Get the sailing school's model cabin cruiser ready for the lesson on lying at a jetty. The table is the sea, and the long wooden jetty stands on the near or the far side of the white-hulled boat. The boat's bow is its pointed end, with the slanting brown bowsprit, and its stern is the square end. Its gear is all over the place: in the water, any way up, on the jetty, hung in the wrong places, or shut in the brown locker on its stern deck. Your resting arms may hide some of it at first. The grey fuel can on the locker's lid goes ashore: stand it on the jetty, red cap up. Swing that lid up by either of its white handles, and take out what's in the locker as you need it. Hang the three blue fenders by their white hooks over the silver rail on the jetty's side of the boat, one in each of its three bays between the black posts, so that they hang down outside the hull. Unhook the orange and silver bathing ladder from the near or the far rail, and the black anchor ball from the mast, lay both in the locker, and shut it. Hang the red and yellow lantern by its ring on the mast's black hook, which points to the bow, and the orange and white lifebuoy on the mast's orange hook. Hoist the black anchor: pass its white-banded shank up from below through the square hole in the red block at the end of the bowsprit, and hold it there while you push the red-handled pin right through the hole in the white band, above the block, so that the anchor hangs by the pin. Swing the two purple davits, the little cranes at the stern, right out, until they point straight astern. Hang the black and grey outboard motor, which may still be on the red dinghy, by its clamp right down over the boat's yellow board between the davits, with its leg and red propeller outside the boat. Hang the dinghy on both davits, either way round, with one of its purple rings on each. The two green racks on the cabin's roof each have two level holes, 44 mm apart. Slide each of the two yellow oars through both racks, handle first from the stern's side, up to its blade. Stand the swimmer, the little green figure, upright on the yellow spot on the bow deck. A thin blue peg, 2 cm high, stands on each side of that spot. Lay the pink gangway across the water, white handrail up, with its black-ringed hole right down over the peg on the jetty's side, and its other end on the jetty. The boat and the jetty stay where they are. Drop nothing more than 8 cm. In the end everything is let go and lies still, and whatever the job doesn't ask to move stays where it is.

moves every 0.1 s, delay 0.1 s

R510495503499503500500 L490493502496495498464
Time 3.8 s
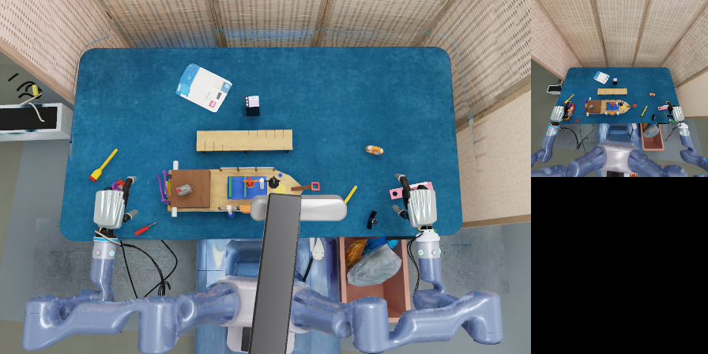C580 R598801286442574536490450586091e623737207 L404799283547581536505457590092e379729211

R521491506499506500500 L481485504491490496464
R534485510499509499500 L477481512484487497488
R541482511498511499500 L478482518479485497500
R545480513498513499500 L490489525476487500500
R545480513497513499500 L501497529474490503500
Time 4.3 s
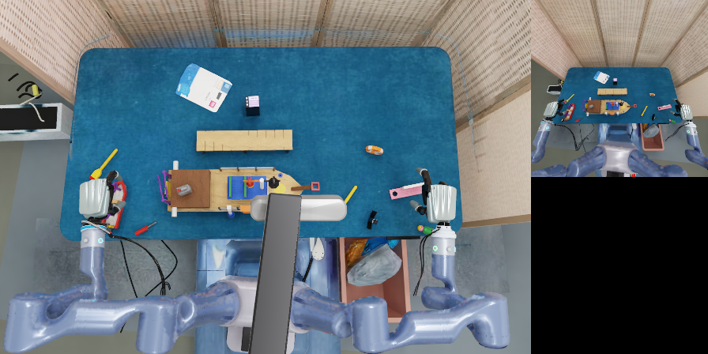C580 R613794290448575542503453588091e622730207 L395793288545586523484482597057e383711216

R545480513497513499500 L521506531474494506500
R546480513498513499500 L533513531475496509500
R543481513498512499500 L548521525479498511500
R542481512498511499500 L555525520481499515500e547506576
R532485509498509499500 L560526508486500518500e558519580
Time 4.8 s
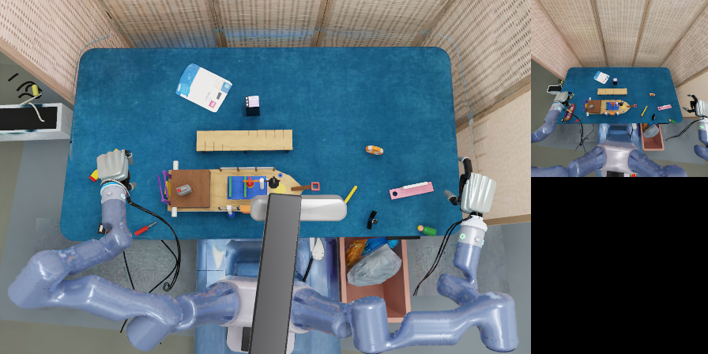C580 R638784297461578549524457587091e620718208 L408800303525596488474519595057e402699242

R523489507498507499500 L557524500492500520500e568531575
R510495504 L541518494497501516500
R503498502 L526512493499500513500
L512506496500500507500
L506502499
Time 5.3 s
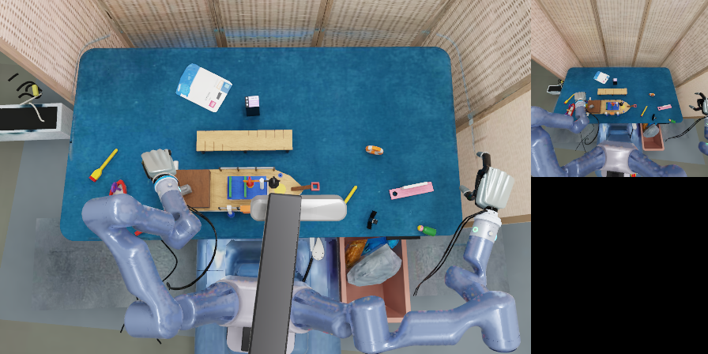C580 R644781298464579550529458586091e618715209 L427808302501598481470519594057e425709267

hold
hold
hold
L509504494502499506500
L519507488504498512500
L529510482505499515500
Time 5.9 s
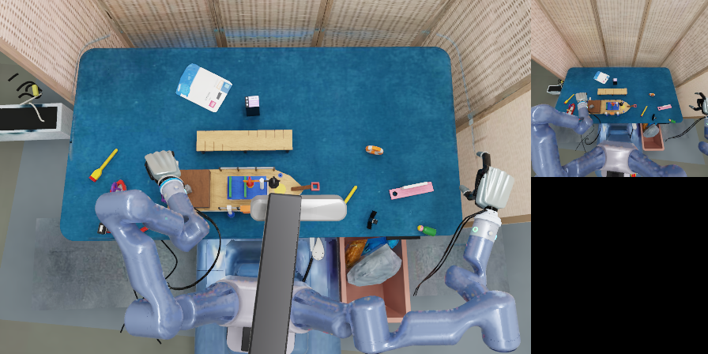C580 R644781299464579550529458586091e618715209 L429809300493599484466512593057e434716270

L526509480506498516500
L517507485503499511500
L508511490501500506500
L503514494502500504500
L502511495e519509496
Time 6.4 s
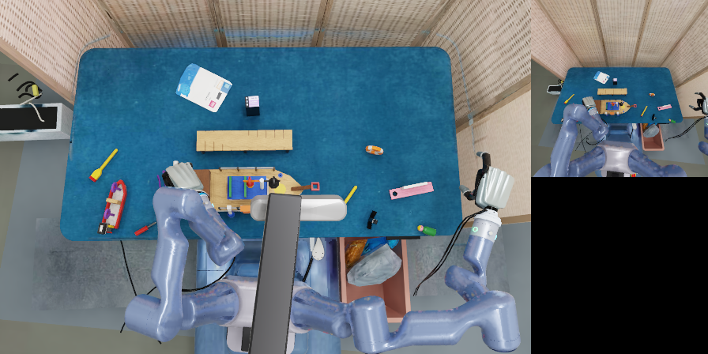C580 R644781299464579550529458586091e618715209 L437813295477597490463501593057e454731273

L499509497e515502497
L497510499
L497511498
L499508499
L499507499
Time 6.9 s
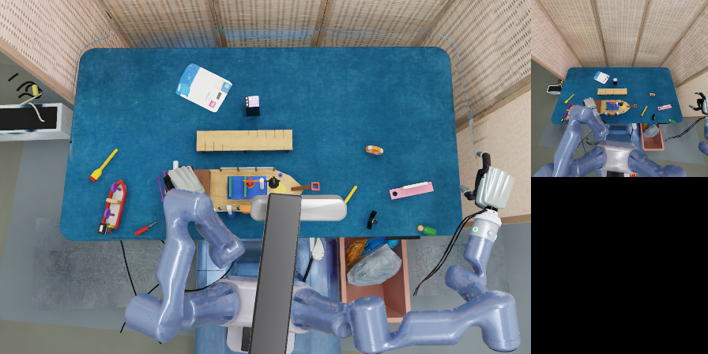C580 R644781299464579550529458586091e618715209 L436818294476597491464500593057e459736272

L499507499
L498508499e506502498
L498508499e507502498
L499506499
L500504499
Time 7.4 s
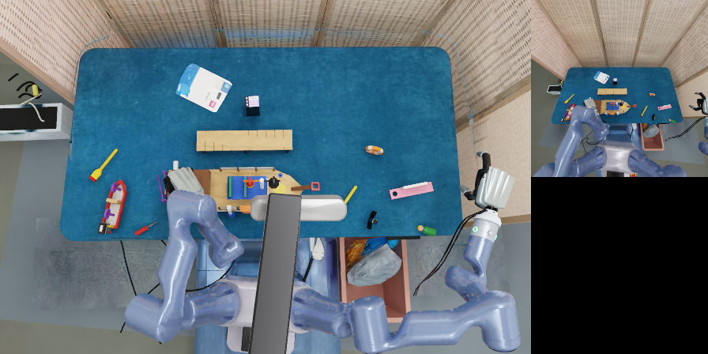C580 R644781299464579550529458586091e618715209 L435821293476597491463500593057e460738271

hold
hold
hold
hold
L500500500500500500460
L500500500500500500460
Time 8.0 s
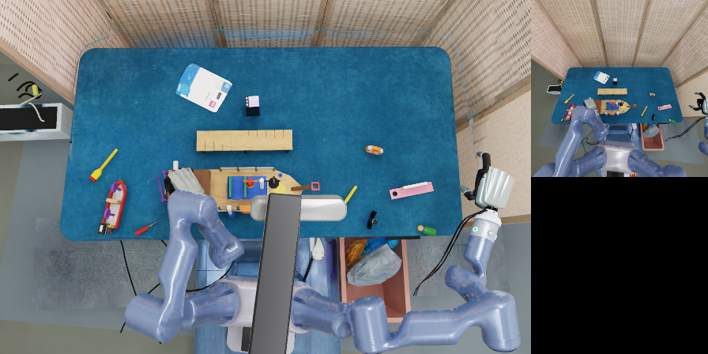C580 R644781299464579550529458586091e618715209 L435822293476597491463500593030e460739271

L500500500500500500473
L500500500500500500484
L500500500500500500484
L500500500500500500484
L500488500
L500475500
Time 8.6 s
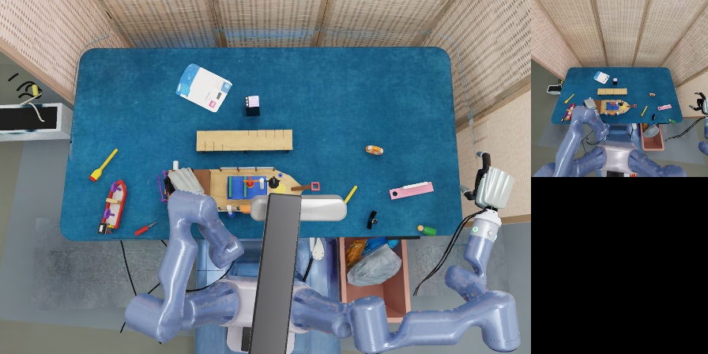C580 R644781299464579550529458586091e618715209 L435821293476597490463500593020e460736271

L502466507501503500490
L504463513502507500490
L509467528503517500490
L513472541504525501490
L514485547503529501490
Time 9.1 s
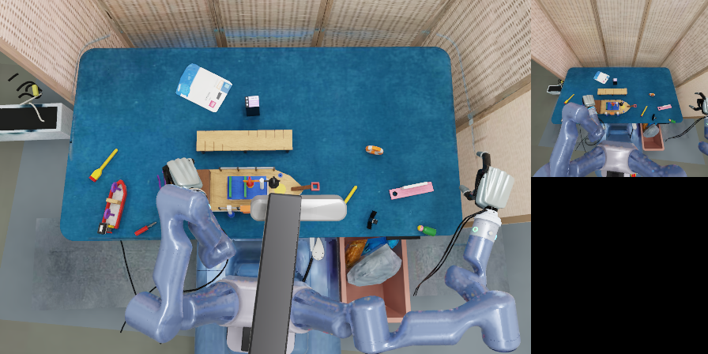C580 R644781299464579550529458586091e618715209 L438805303474597499485497599020e456723272

L515495548502530501490
L513508545500530501490
L512516544499530501490
L511526540498530502490
L509531537498530502490
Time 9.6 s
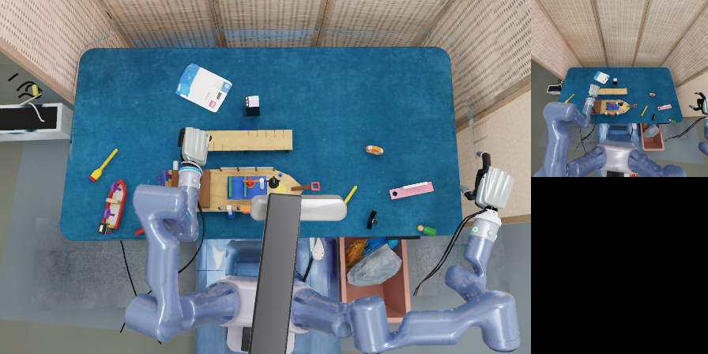C580 R644781299464579550529458586091e618715209 L446809328477596515539495592020e446721272

L506535528497528502490
L503535522497525502490
L502529513497516502490
L500524505498508502490e487521499
L501521501500504501490e490519499
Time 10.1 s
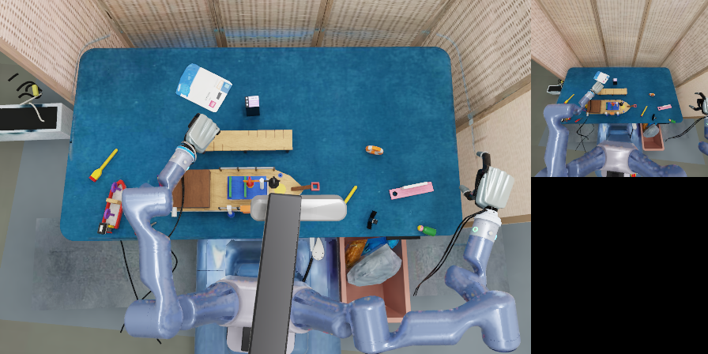C580 R644781299464579550529458586091e618715209 L448823338482597518568500573020e436733274

L500520500
L501519499
L501518499
L500511499
L500504499
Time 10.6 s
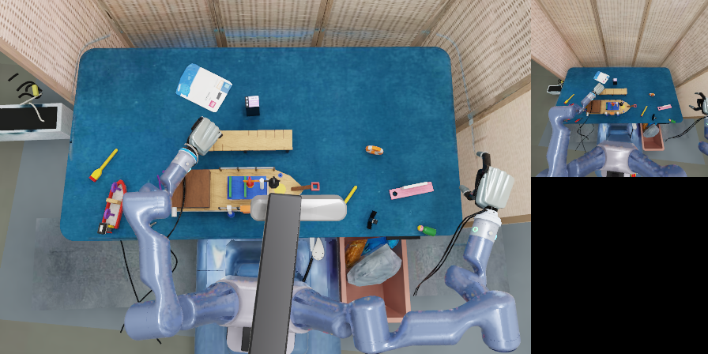C580 R644781299464579550529458586091e618715209 L449833338481597518570500571020e434741273

hold
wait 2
L500499501500500500527
L500500501500500500527
L500500500500500500517
L500500499499500500505
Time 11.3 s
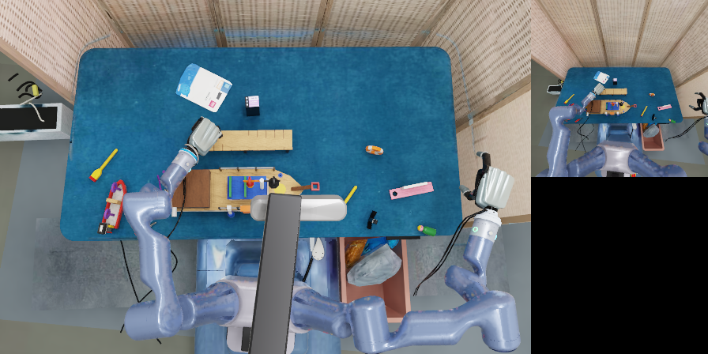C580 R644781299464579550529458586091e618715209 L449832339481596519570500571036e434742273

hold
hold
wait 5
L502489498
L504477496
L505469494500495498500
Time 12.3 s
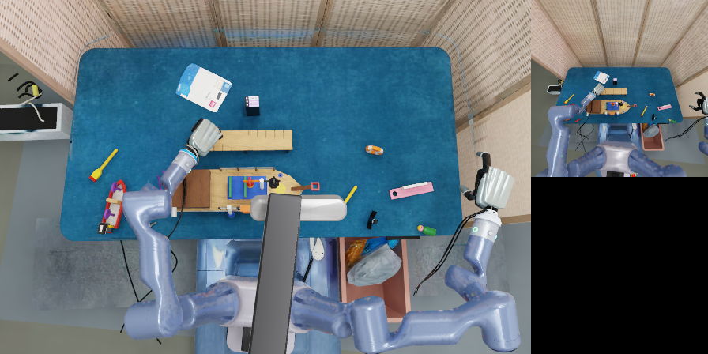C580 R644781299464579550529458586091e618715209 L449829337481597517570501571037e435737273

L504469490498490497500
L500478486495483495500
L496486484493477493500
L492489481492474492500
L490487482493474492500
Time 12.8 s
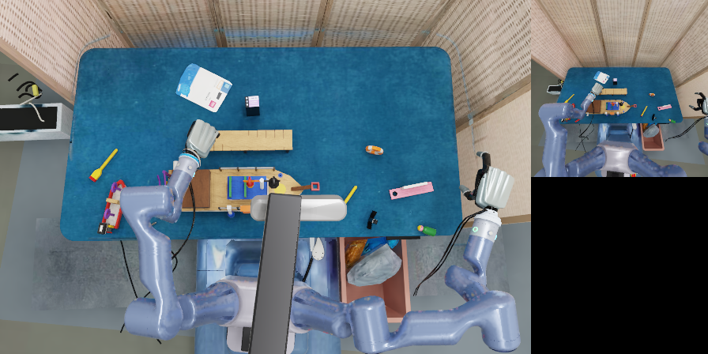C580 R644781299464579550529458586091e618715209 L449820330486599504547503588037e439723273

L485485483494473491500
L482484482494472490500
L478482482495472489500
L476481483496472489500e488472489
L472481483496472488500e482472487
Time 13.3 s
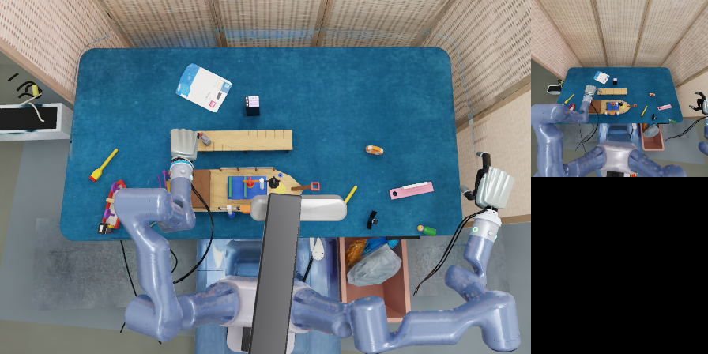C580 R644781299464579550529458586091e618715209 L438811319508599490496510599037e439708268

L472481482496473487500
L469483481497473486500
L470484482497473485500
L469488481497473485500
L471490480497473485500
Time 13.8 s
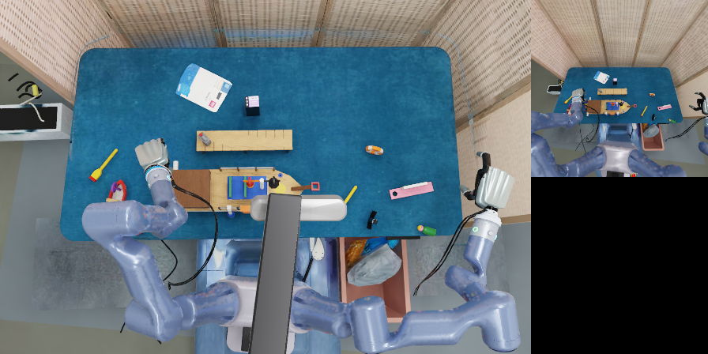C580 R644781299464579550529458586091e618715209 L424802309538593496454522586037e429695260

L474496477497474484500
L477499476497474483500
L480506473496475484500
L484509473496475484500
L490515470495474483500
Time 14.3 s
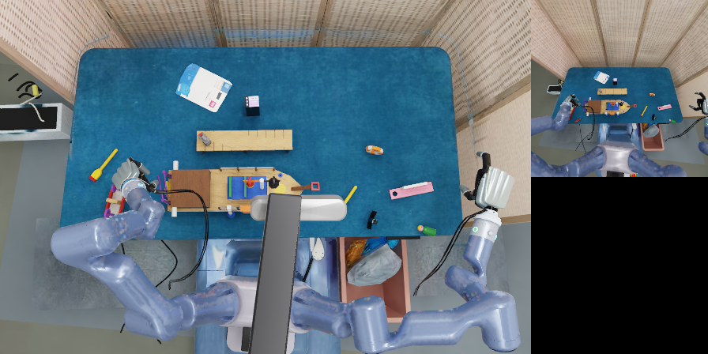C580 R644781299464579550529458586091e618715209 L413803296561578513431544557037e420690252

L493519469495474483500
L498523468495476485500
L501525467495476486500
L508529466494478486500
L510531466494479487500
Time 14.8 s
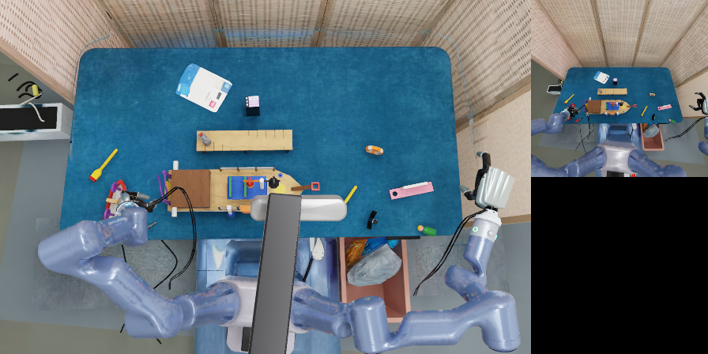C580 R644781299464579550529458586091e618715209 L413813282569563536428566523037e414693251

L513531469494482489500e481525507
L514530472495485490500e481527506
L514523486497490494500
L514518496498497497500
L514514506
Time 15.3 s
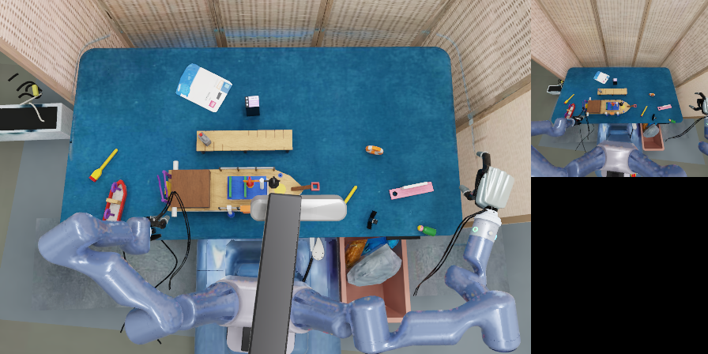C580 R644781299464579550529458586091e618715209 L419827271567554551437578500037e407704255

L513514508
L513513509
L514512509
L508507505
L503502501
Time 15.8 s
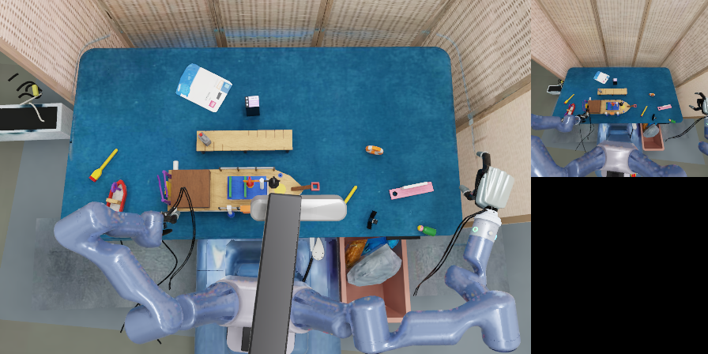C580 R644781299464579550529458586091e618715209 L426833275567554551438578500037e410711261

hold
hold
hold
L499501500499499500478
L499501500499499500478
L500500501500500500492
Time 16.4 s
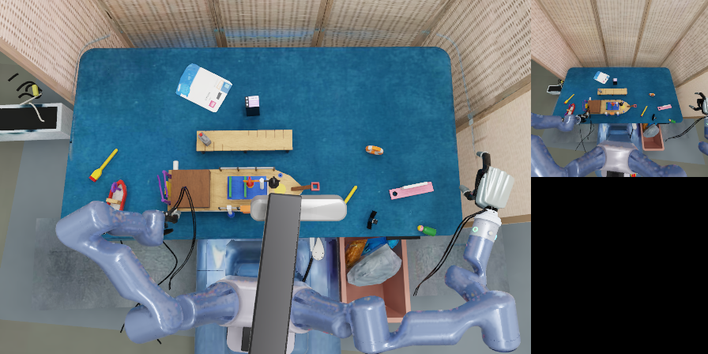C580 R644781299464579550529458586091e618715209 L426833275567554551438578498019e411711261

hold
hold
hold
L503492500500500504500
L505483500500500508500
L509479500500501510500
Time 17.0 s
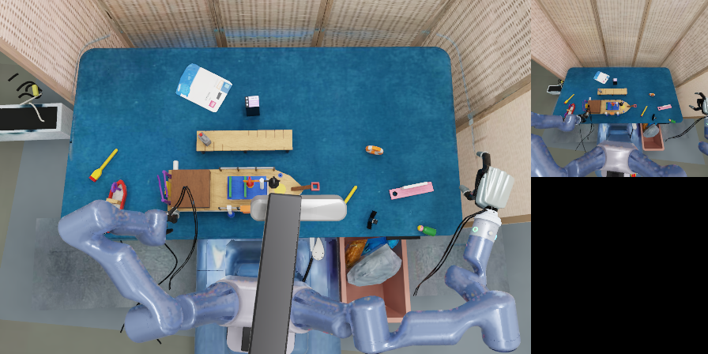C580 R644781299464579550529458586091e618715209 L427830275563558551433574498019e416709262

L512478501500500511500
L514479501500500511500
L516480500500501510500
L517482500500501510500
L519483500500500510500
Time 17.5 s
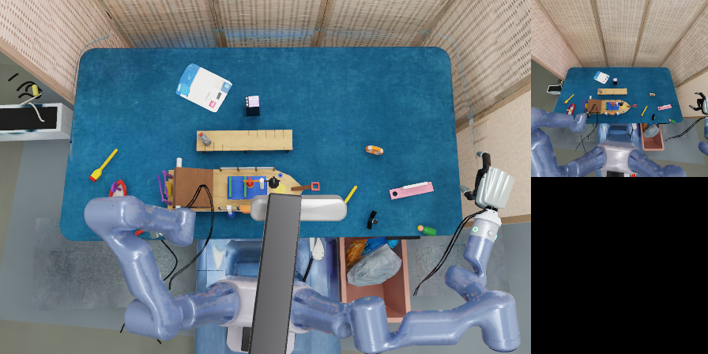C580 R644781299464579550529458586091e618715209 L433819275551570551420560499019e432703265

L520485500500500510500
L521487500500500510500
L522489499500500511500
L523490499500501511500
L524492499499501511500e534513501
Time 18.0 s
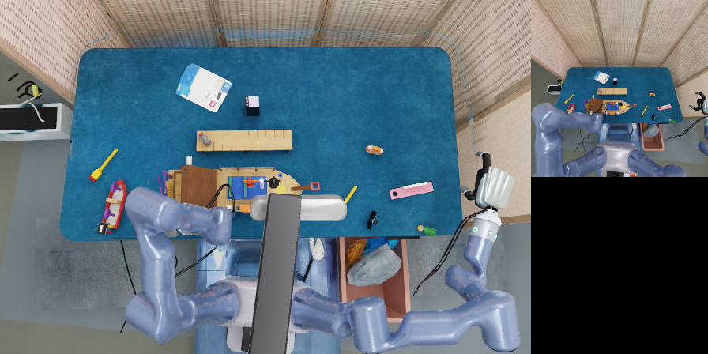C580 R644781299464579550529458586091e618715209 L442813276538577551411545499019e449703266

L523494499499500511500e533516500
L523497498499500511500
L523498498500500510500
L515499498500500506500
L511501498499500505500
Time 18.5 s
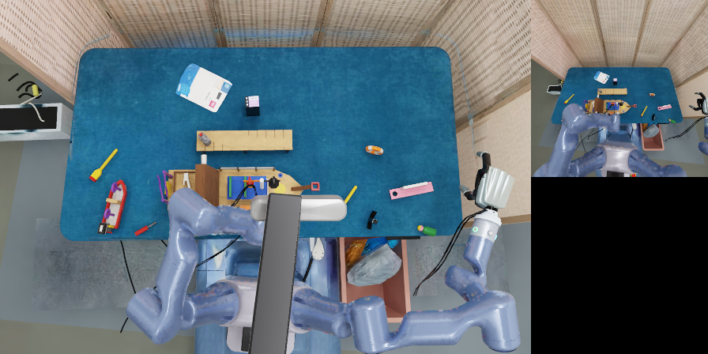C580 R644781299464579550529458586091e618715209 L455811276523583551404528499019e468711264

L512501499500500506500
L513502499500500506500
L510502498499500505500
L507501498500500504500
L507501498500500503500
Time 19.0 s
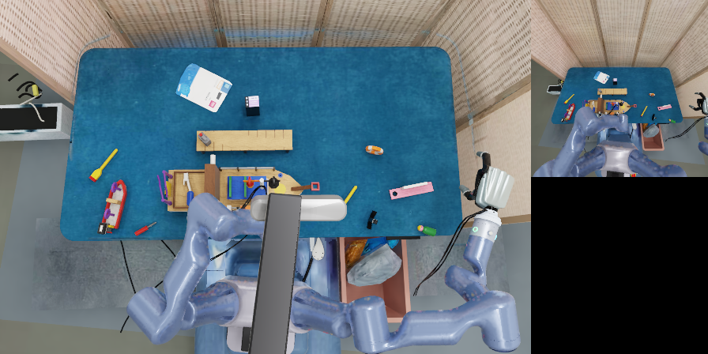C580 R644781299464579550529458586091e618715209 L460811276516585551402519499019e476717262

L507502499499500503500
L507502499499500503500
L507502499500500503500
L504501499
hold
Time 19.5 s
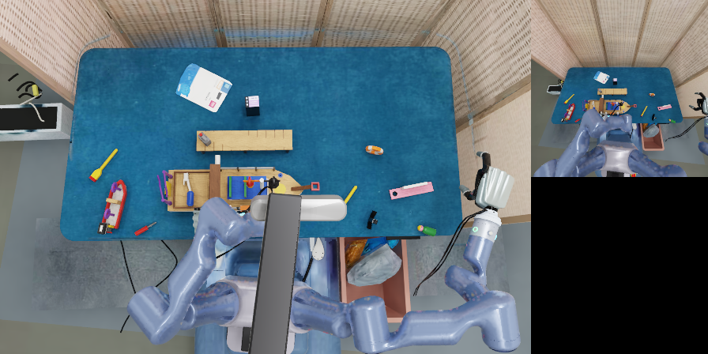C580 R644781299464579550529458586091e618715209 L463812276512585550401515499019e480721260

hold
hold
L500501499500500500519
L500501499500500500519
L500500500500500500510
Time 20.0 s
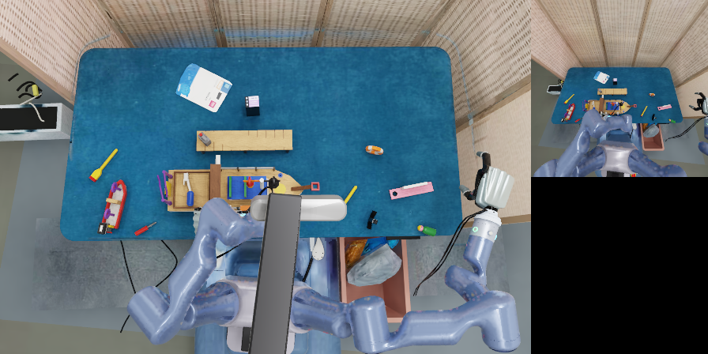C580 R644781299464579550529458586091e618715209 L463812276512586550401514499030e480721260

hold
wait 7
L500493496
L499486491
L498481489
L498479489
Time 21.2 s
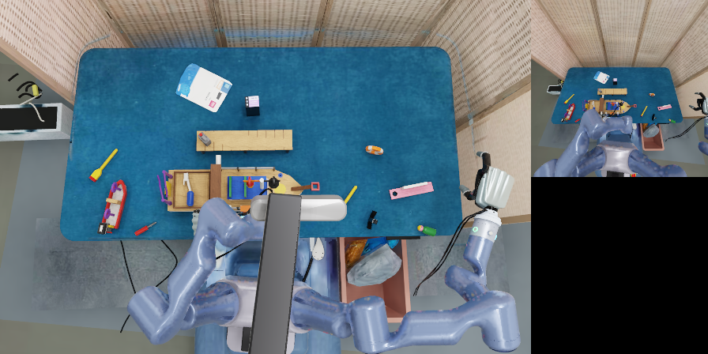C580 R644781299464579550529458586091e618715209 L462807273512586550401514499031e480717259

L499481491
L499484493
L499492496
L500498499
hold
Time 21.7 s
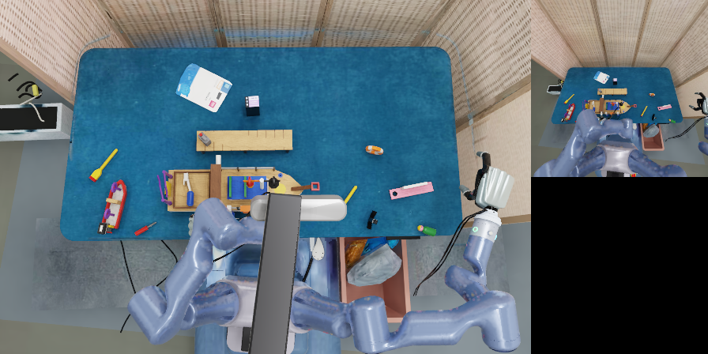C580 R644781299464579550529458586091e618715209 L462801270512586550401514499031e477711259

hold
L497494508498506497500
L494488517496512493500
L489480529496518488500
L488477534496522484500
L485474537498522482500
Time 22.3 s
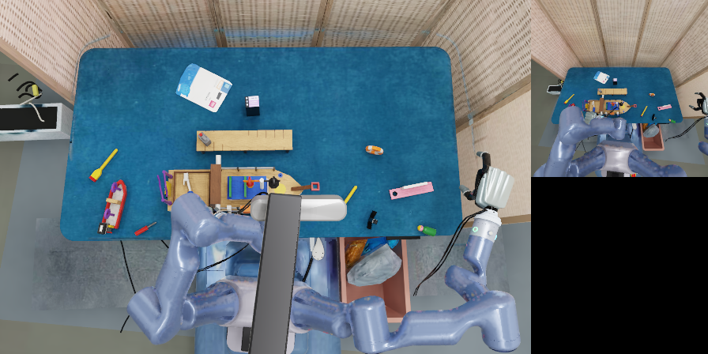C580 R644781299464579550529458586091e618715209 L458794279536586536407529523031e459699258

L485474536499522480500
L483474535502521479500
L482474535504520478500e411482460
L480475532507518478500e421490449
L477476531509516477500
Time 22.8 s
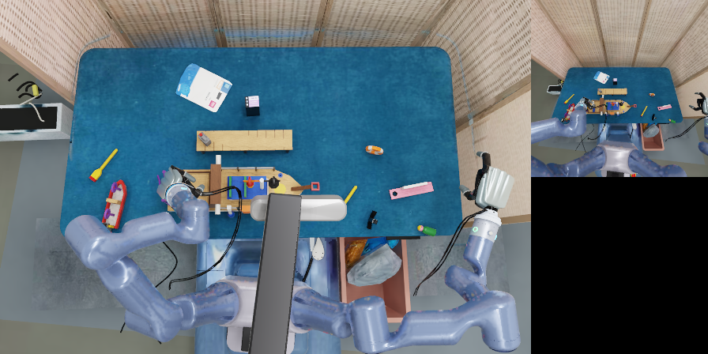C580 R644781299464579550529458586091e618715209 L451784294572568514437556554031e423685247

L474479525512515478500
L472479525516513477500
L469486515519512481500
L466489513523507481500
L466501499526509490500
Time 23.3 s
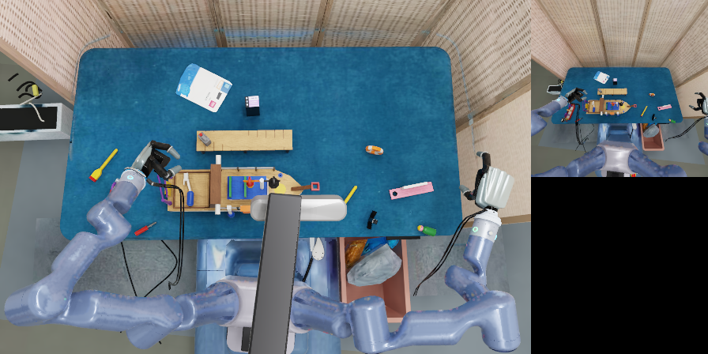C580 R644781299464579550529458586091e618715209 L437774305594533501482549585031e400688224

L464505495529504494500e464535487
L459508493533501499500e462543486
L454515487530498504500
L466519482525502510500
L469521480523503515500
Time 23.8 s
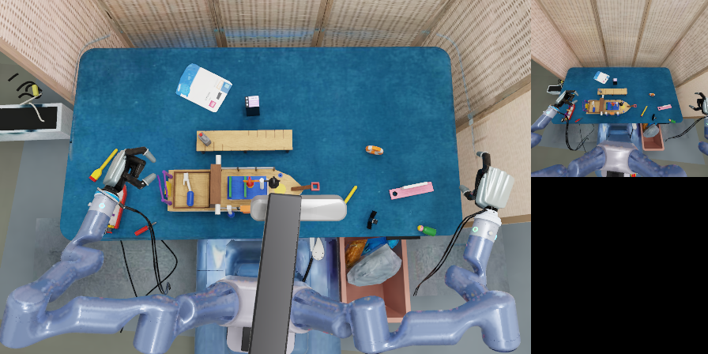C580 R644781299464579550529458586091e618715209 L418781300591540509490500600031e386705217

L471523480520504519500
L473524480517504521500
L475523480514505523500
L476523481512505523500
L482518485508504518500
